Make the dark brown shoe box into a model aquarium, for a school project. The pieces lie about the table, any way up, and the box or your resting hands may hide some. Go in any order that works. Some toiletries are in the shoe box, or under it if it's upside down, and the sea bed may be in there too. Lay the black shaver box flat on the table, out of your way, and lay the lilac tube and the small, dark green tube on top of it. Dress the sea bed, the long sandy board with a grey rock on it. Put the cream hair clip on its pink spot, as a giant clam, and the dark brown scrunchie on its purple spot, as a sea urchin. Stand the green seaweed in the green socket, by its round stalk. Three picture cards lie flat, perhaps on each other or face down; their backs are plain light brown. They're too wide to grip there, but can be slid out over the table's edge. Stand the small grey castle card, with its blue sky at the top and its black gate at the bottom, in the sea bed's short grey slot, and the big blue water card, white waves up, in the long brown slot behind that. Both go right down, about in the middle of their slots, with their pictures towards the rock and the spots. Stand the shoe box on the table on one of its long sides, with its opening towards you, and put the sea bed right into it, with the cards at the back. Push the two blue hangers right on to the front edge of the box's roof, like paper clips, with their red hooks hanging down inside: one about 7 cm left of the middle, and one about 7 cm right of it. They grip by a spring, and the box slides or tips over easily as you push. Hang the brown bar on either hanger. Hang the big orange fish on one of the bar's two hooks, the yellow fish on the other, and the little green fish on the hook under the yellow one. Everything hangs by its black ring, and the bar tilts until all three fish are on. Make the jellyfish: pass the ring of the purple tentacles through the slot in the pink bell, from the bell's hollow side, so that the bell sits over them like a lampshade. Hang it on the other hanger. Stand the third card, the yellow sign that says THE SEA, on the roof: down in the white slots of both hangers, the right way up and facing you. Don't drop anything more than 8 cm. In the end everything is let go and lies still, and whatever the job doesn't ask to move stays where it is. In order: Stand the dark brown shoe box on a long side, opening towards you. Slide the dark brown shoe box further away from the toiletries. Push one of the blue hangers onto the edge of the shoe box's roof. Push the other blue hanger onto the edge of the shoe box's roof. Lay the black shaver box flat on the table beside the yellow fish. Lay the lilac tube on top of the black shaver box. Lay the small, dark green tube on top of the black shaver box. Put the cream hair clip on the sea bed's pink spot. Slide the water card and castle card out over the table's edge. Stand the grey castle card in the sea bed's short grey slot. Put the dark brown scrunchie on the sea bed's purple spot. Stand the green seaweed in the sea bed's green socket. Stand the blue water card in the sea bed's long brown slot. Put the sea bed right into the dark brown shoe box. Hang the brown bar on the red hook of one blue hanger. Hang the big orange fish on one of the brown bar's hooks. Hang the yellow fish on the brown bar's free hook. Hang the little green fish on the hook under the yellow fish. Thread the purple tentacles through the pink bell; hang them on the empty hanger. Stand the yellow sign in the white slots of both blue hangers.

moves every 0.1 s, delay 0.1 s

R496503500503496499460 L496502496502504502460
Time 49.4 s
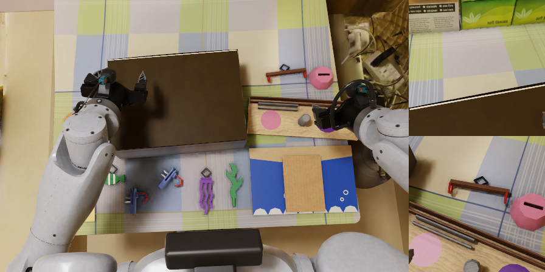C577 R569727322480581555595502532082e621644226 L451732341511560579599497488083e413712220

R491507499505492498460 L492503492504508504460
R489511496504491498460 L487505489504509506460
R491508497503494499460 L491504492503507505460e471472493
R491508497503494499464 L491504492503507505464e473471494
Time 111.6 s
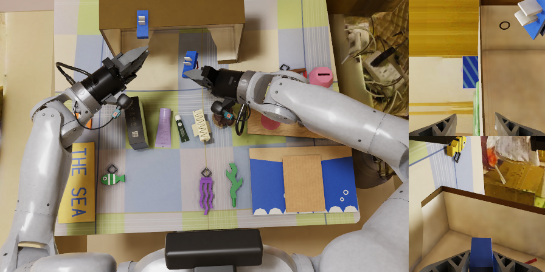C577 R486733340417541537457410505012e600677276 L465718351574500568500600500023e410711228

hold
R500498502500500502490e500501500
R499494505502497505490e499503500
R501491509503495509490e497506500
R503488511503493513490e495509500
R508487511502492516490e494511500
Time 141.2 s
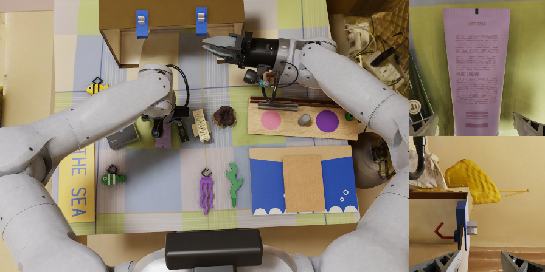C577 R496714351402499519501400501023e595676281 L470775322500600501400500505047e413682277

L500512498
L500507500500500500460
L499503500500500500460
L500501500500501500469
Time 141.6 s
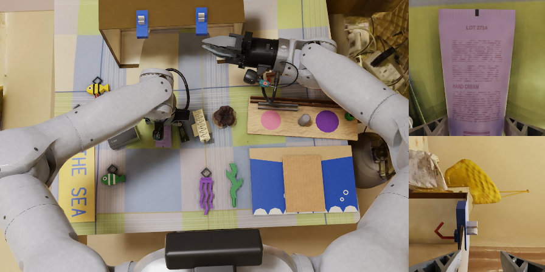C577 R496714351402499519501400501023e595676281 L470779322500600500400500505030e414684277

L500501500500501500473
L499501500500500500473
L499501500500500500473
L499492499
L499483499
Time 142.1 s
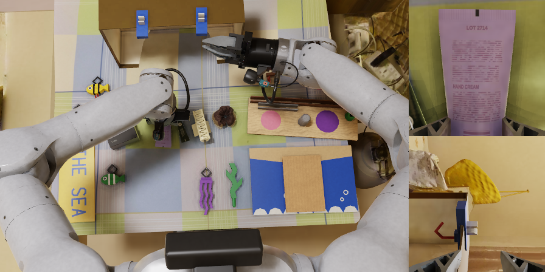C577 R496714351402499519501400501023e595676281 L470778322500600500400500505028e413684277

L500465502
L501452503
L501467505
L500489504
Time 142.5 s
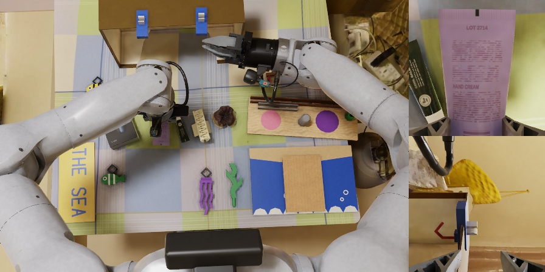C577 R496714351402499519501400501023e595676281 L470765321500600500400500505028e410679277

hold
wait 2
L482499504499492500490e491497494
L442497513499475500490e473491480
L409494519500462501490e460486468
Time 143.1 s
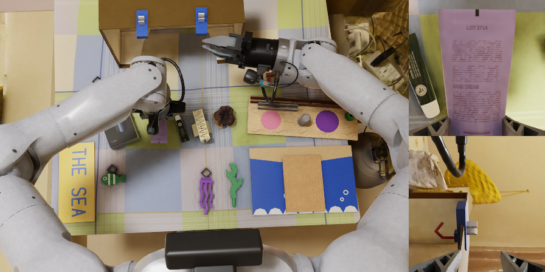C577 R496714351402499519501400501023e595676281 L465764323501600499400501496028e407677275

L418494514501468501490e467487470
L461497505501485500490e485494485
L492499501500497500490
hold
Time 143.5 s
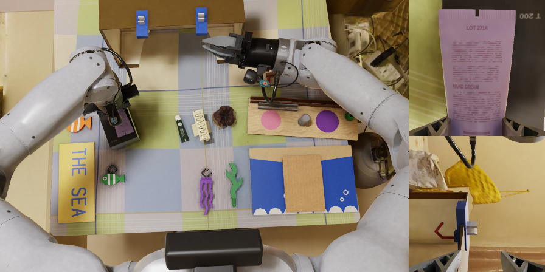C577 R496714351402499519501400501023e595676281 L440762326500600500407500463028e397673266

hold
hold
hold
L499507500
L499515500
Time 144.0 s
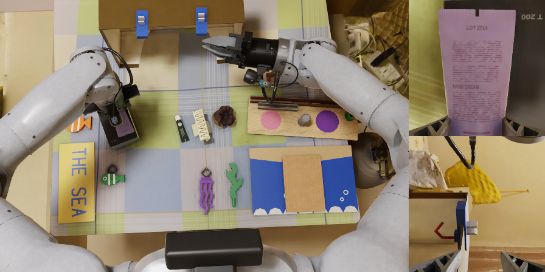C577 R496714351402499519501400501023e595676281 L440763326500600500407500463028e397674266

L499516499
L500512498
L500507499
L500506499
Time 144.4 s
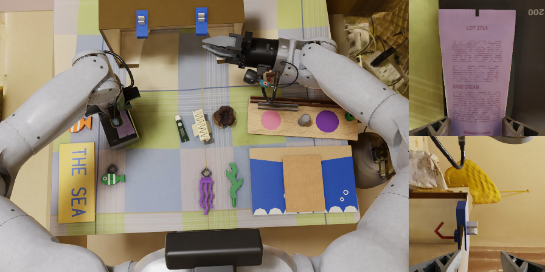C577 R496714351402499519501400501023e595676281 L440767326500600500407500463028e398675267

L500504499500500500514
L500502499500500500509
L500501499500500500506
hold
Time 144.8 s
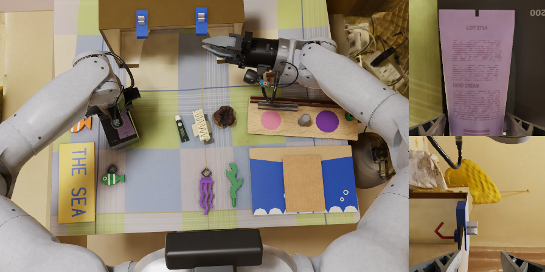C577 R496714351402499519501400501023e595676281 L440768326500600500407500463037e399675267

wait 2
L499495500
L499488500
L500476501
L501467502
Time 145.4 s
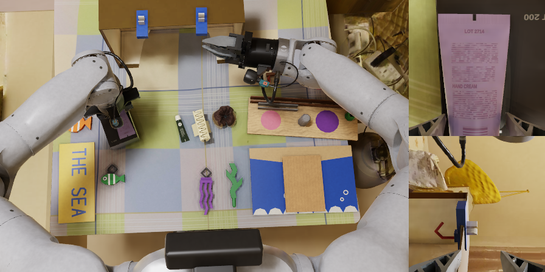C577 R496714351402499519501400501023e595676281 L440765325500600499407500463037e398674266

L501461503
L500459503
L500474503e495483500
L500490503e498489501
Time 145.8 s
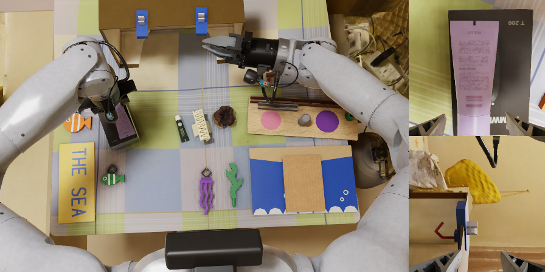C577 R496714351402499519501400501023e595676281 L440751326500600499407500463037e395669265

hold
hold
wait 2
L508505501e504503504
L528517501500501500500e516511516
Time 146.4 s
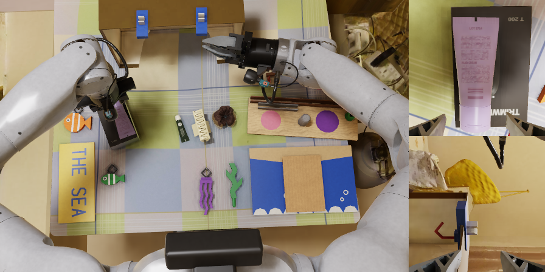C577 R496714351402499519501400501023e595676281 L441750326500600500407500463037e396668267

L554531500499503501500e531521528
L573539494499504500500e544528533
L580539489499504500500e549530529
L572532486499504499500e546527522
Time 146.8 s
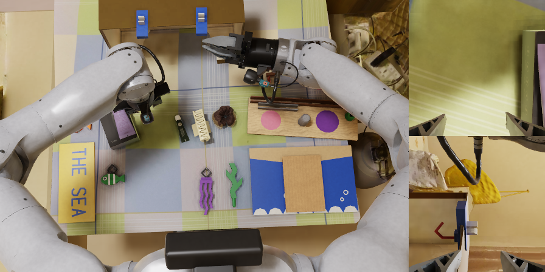C577 R496714351402499519501400501023e595676281 L463762327499600500406499465037e407675276

L549520488500503499500e531518512
L521509494e513507504
L504503499
hold
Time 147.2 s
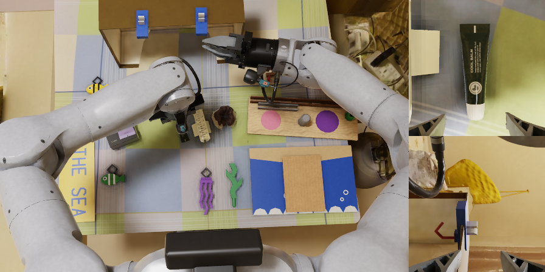C577 R496714351402499519501400501023e595676281 L479769323500600500405500468037e418682282

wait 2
L502510494500501500495
L505519486500501500495
L505522486
L504520492
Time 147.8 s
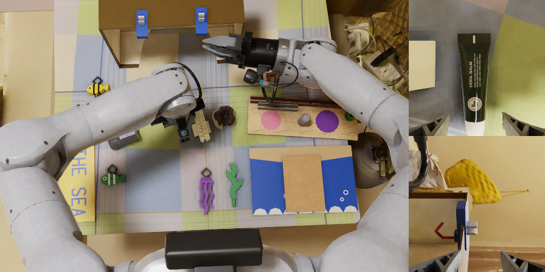C577 R496714351402499519501400501023e595676281 L480774321500600500405500468033e419683281

L501515497
L500512498e504499503
L500506499500501500467e503497503
L499501501500501501467
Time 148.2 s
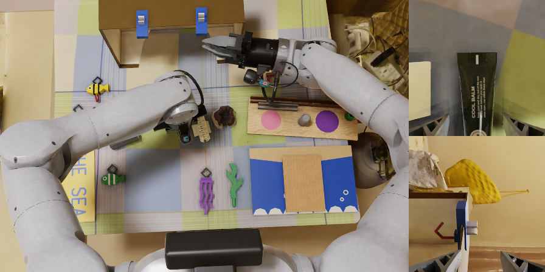C577 R496714351402499519501400501023e595676281 L481779319500600500405500469025e420685281

L500500501500500500483
L500500500500500500483
L500500500500500500483
hold
L500491499
L500483499
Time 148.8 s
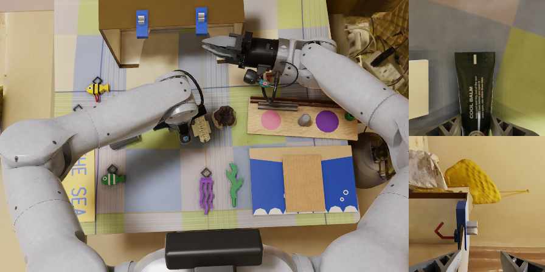C577 R496714351402499519501400501023e595676281 L481779319500600500405500469017e420684281

L501469501
L501460502
L502451503
L501448502e491467507
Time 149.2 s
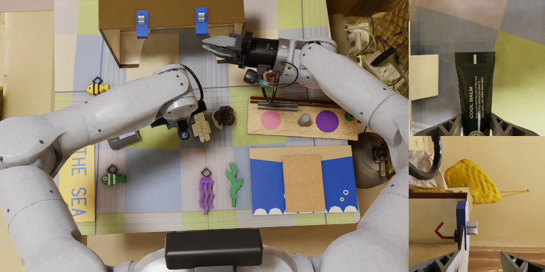C577 R496714351402499519501400501023e595676281 L480766319500600499405499469017e417679282

L501446503e492462508
L498446504
L499447503
L501447503
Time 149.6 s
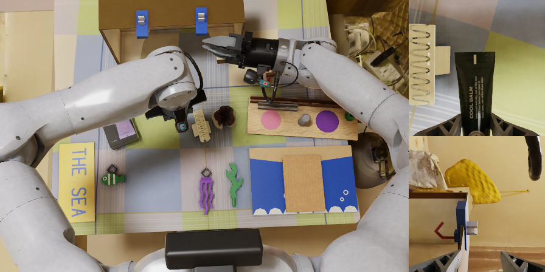C577 R496714351402499519501400501023e595676281 L480745319500600499405499469017e414667284

L501468503e498473503
L501489503e500481502
L498499501
hold
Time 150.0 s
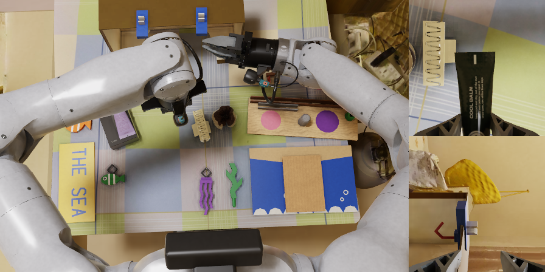C577 R496714351402499519501400501023e595676281 L481735320500600500405500469017e413659285

hold
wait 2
L492506505e494502496
L468522516502498498490e480508486
L435543523503495498490e464514471
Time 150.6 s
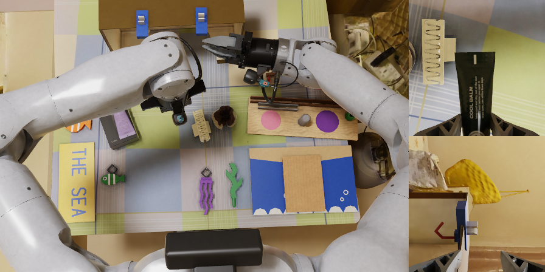C577 R496714351402499519501400501023e595676281 L478736322501600501405502469017e411659283

L406556514500494500490e456517459
L395558497498495502490e458514454
L404550483496495503490e466508457
L435533480496496503490e479504471
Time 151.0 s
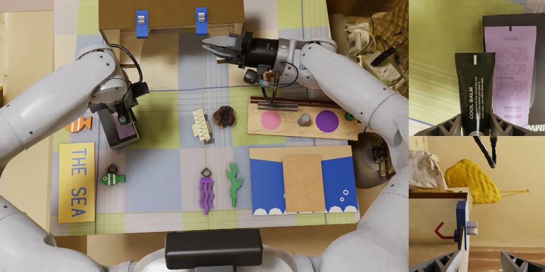C577 R496714351402499519501400501023e595676281 L443757325502600503406503465017e396664268

L471514489498498501490e492502487
L494503497
hold
hold
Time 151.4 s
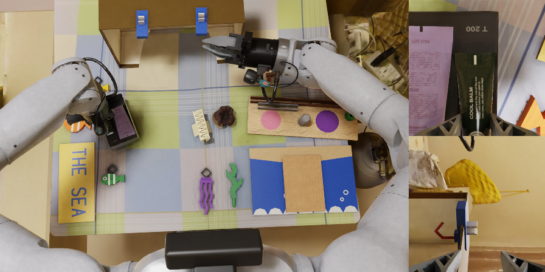C577 R496714351402499519501400501023e595676281 L432763320500600500407500462017e392665262

hold
L500507500
L500515500
L500515499
L499511499
L499507500
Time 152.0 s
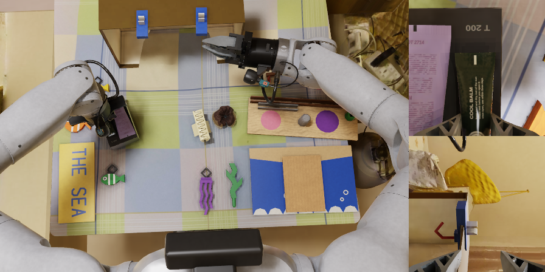C577 R496714351402499519501400501023e595676281 L432767321501600500407501463017e393667263

L499506499
L499503499500501501514
L500502499500501501509
L500501499500500500506
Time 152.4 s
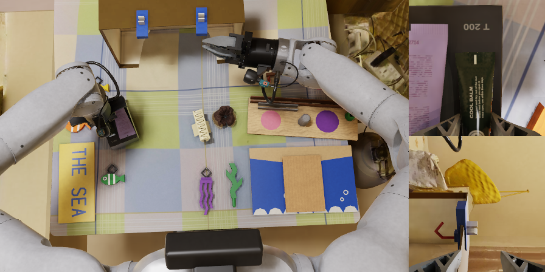C577 R496714351402499519501400501023e595676281 L432769321500600500407500463023e393668263

hold
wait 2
L500491499
L500482500
L500464502
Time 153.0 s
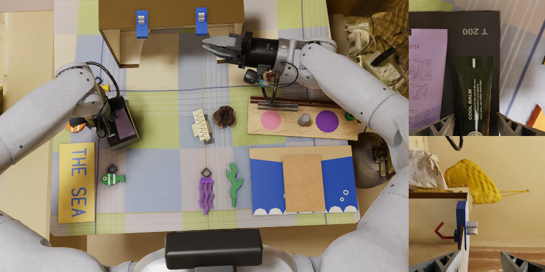C577 R496714351402499519501400501023e595676281 L432767320500600500407500463026e393667262

L500452502
L500446504
L500445503
L500467503
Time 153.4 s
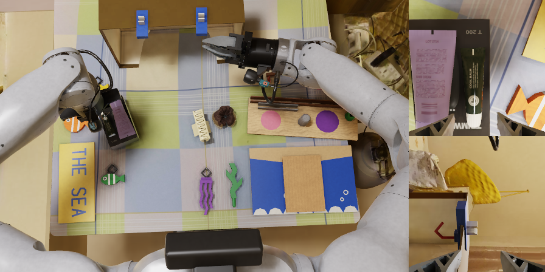C577 R496714351402499519501400501023e595676281 L432749320500600499407500462026e390661259

L500489504
hold
hold
R498502500e499500501
R493505498499499497500e497499503
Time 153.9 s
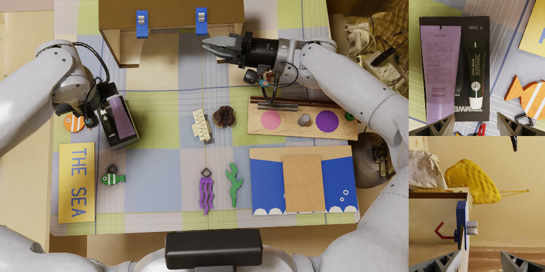C577 R496715351402499519501400501023e595676281 L432743321500600500407501463026e389659258

R484510496498497494500e494498506
R476513493499496492500e491498509
R471519490498495489500e488497511
R467523487498494487500e485496514
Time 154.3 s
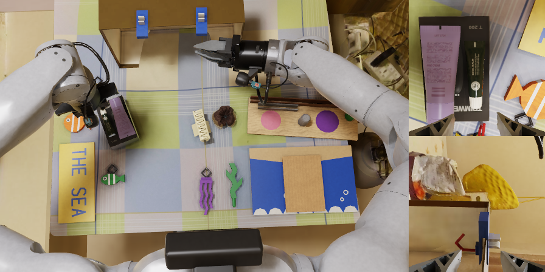C577 R490721349402510516490401503023e592675283 L432743321500600500407500463026e389659258

R465525485498493485500e482494516
R466528481498492482500e480493517
R468530479498491480500e479491517
R472531476499491479500e477490517
